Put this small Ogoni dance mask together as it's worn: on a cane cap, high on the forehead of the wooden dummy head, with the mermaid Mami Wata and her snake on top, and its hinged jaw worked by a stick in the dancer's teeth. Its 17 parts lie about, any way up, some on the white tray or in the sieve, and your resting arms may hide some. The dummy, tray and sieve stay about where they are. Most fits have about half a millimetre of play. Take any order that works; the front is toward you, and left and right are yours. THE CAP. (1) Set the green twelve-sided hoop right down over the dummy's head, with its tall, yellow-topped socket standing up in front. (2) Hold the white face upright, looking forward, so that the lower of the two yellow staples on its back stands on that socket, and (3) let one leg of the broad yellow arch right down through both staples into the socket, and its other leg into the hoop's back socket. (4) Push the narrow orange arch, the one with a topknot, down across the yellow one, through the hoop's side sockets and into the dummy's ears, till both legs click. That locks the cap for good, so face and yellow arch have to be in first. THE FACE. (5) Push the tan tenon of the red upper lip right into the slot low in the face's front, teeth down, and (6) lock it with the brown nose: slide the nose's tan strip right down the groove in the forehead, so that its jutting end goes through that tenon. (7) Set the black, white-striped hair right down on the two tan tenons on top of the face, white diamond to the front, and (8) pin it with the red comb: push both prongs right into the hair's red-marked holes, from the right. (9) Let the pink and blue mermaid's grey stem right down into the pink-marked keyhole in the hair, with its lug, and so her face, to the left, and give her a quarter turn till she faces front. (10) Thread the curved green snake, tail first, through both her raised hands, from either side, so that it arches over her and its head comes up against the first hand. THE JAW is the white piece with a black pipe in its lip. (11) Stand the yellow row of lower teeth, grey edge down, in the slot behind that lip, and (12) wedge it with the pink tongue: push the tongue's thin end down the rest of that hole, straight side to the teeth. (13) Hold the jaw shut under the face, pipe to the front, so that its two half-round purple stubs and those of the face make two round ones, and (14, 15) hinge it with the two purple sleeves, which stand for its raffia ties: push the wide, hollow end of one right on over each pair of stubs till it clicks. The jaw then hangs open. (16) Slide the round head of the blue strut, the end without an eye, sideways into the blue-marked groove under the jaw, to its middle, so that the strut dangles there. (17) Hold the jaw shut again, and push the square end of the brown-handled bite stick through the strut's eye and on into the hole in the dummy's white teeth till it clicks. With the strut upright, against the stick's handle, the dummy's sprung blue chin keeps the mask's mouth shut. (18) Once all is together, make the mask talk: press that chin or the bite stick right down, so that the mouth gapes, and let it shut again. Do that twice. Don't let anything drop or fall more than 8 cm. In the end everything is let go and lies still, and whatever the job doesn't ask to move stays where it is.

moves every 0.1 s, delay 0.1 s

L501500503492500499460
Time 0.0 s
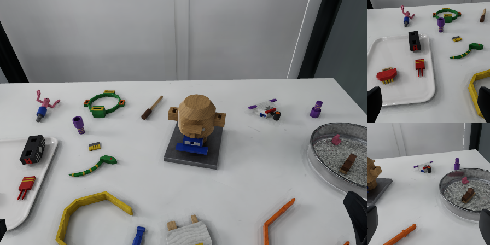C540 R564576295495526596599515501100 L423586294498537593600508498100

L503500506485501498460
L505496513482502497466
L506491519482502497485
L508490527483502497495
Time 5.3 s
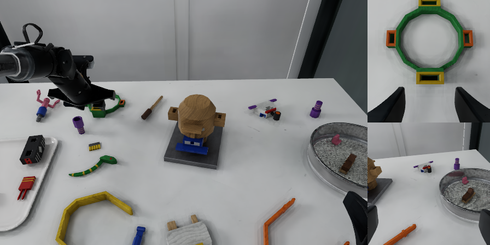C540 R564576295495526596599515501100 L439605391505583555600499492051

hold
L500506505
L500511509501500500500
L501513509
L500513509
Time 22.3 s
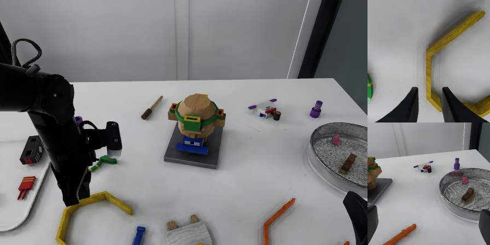C540 R564576295495526596599515501100 L451606321506600498527496404023

L500498500
hold
hold
hold
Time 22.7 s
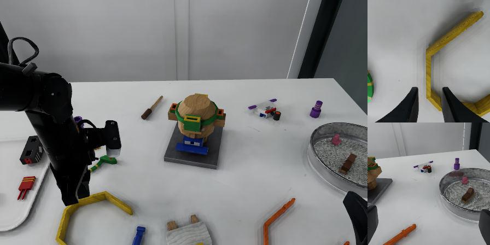C540 R564576295495526596599515501100 L451605321507600498528497404023

L500509501
L500516502501500500500
L500517502
L500518500
L500516500
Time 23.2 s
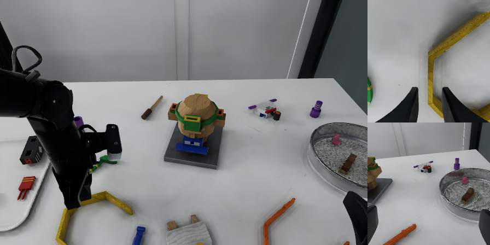C540 R564576295495526596599515501100 L451608321508600500528498404023

L500515500
L500514500
L500513499
L500512499
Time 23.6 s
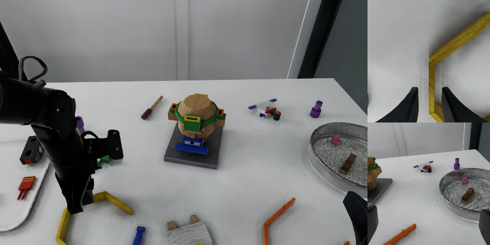C540 R564576295495526596599515501100 L451612321507600500528498404023

L500511499
L501511499
L500509499
L500506498
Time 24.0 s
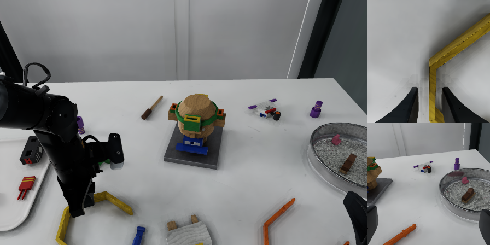C540 R564576295495526596599515501100 L451615322508600501528498404023

L500505498
L500504498
L501504498
L501504498
L501503499
L500502499
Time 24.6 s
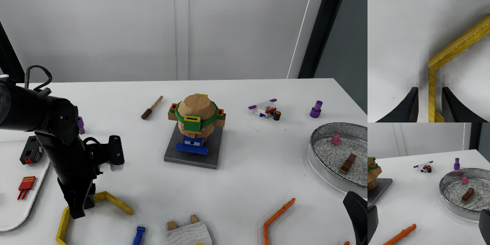C540 R564576295495526596599515501100 L451616321507600500528498404023

L500501500500500500483
L500500500500500500483
L500500500500500500494
hold
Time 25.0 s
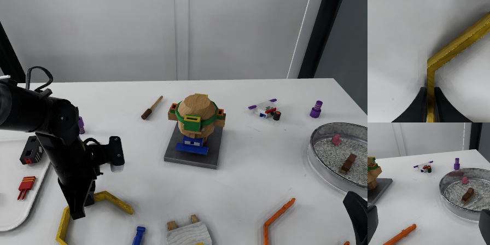C540 R564576295495526596599515501100 L451616321507600500528498404006

hold
hold
L500500500500500500490
hold
hold
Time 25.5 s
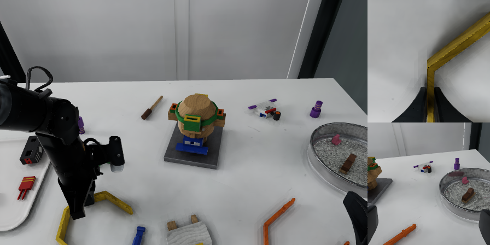C540 R564576295495526596599515501100 L451616321507600500528498404006

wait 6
L500492500501497500495
L500484499501495500495
L498480499501487499495
L497479498502480499495
L495481498501476499495
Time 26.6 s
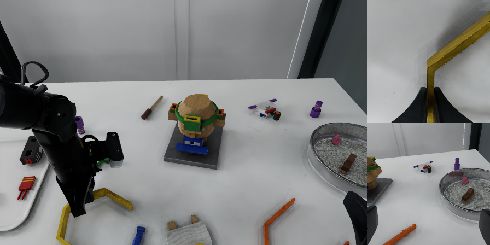C540 R564576295495526596599515501100 L451613321508600501535499406006

L493484497501474499495
L490488495499474500495
L489490495499474500495
L488492494498474500495
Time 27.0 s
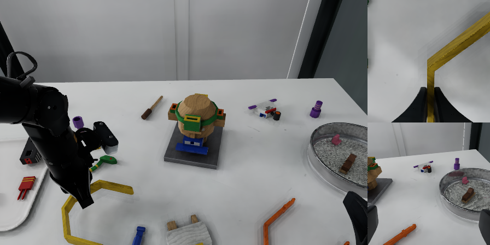C540 R564576295495526596599515501100 L451609321508600505559499420006

L488493493498474500495
L488494493499474501495
L488494493499474501495
L488495493499474501495
